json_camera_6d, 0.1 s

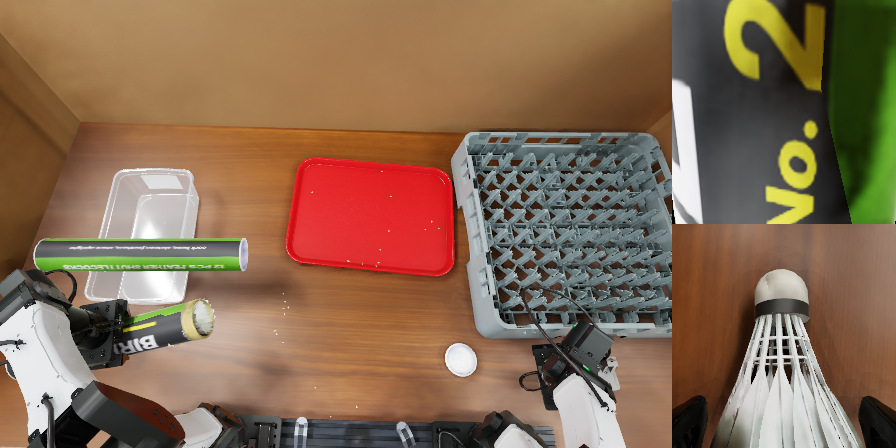R 464 323 810, 42 36 83, 3 91 -41, 74. L -402 218 725, 5 41 91, -16 -90 41, 68. Camera 891, 1 -41 -91
{"right": {"position": [0.464, 0.323, 0.810], "rotation": [0.906, -0.199, -0.374, 0.030, 0.911, -0.412], "gripper": 0.074}, "left": {"position": [-0.402, 0.218, 0.725], "rotation": [-0.985, 0.170, -0.018, -0.162, -0.896, 0.414], "gripper": 0.068}}

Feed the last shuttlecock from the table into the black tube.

{"right": {"position": [0.464, 0.323, 0.810], "rotation": [0.906, -0.200, -0.373, 0.031, 0.910, -0.414], "gripper": 0.070}, "left": {"position": [-0.402, 0.218, 0.726], "rotation": [-0.985, 0.170, -0.019, -0.162, -0.896, 0.414], "gripper": 0.027}}
